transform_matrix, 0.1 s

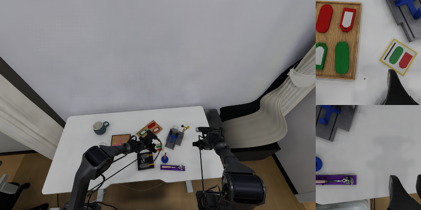R 268 -340 232, 25 -3 -97, -11 -99 0, 24. L 362 -45 115, 38 -41 -83, -74 -68 -1, 34. Camera -44 -66 1058, 61 -4 -79, -9 -100 -2
right matrix: 0.963 -0.109 0.245 0.268 -0.105 -0.994 -0.028 -0.340 0.247 0.001 -0.969 0.232; gripper: 0.024
left matrix: 0.559 -0.736 0.381 0.362 -0.613 -0.677 -0.408 -0.045 0.558 -0.006 -0.830 0.115; gripper: 0.034

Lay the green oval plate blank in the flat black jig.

right matrix: 0.963 -0.108 0.245 0.268 -0.104 -0.994 -0.028 -0.340 0.247 0.002 -0.969 0.232
left matrix: 0.577 -0.732 0.363 0.419 -0.622 -0.682 -0.386 -0.033 0.530 -0.003 -0.848 0.092; gripper: 0.043
